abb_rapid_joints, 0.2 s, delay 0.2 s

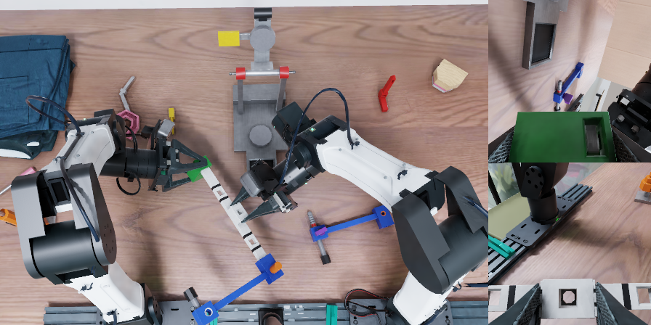R joints 33 108 69 -51 -71 -90, 192 60 143, -51 80 -33, 85 53 -1, 34. L joints 9 107 61 -62 65 10, 287 148 109, 4 -92 -40, 19 -39 90, 54. Camera 22 55 891, 33 0 -94, -1 -100 0
T_ROB_R: MoveAbsJ [32.6,108.1,68.6,-51.2,-71.1,-89.9], vmax, fine, tool0;
T_ROB_R: g_MoveTo 33.8;
T_ROB_L: MoveAbsJ [9.1,107.5,60.6,-62.2,65.3,10.3], vmax, fine, tool0;
T_ROB_L: g_MoveTo 53.9;

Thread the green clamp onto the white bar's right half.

T_ROB_R: MoveAbsJ [32.5,108.4,68.2,-46.9,-70.5,-86.7], vmax, fine, tool0;
T_ROB_R: g_MoveTo 0.0;
T_ROB_L: MoveAbsJ [5.7,102.8,55.6,-60.7,67.3,9.8], vmax, fine, tool0;
T_ROB_L: g_MoveTo 43.5;
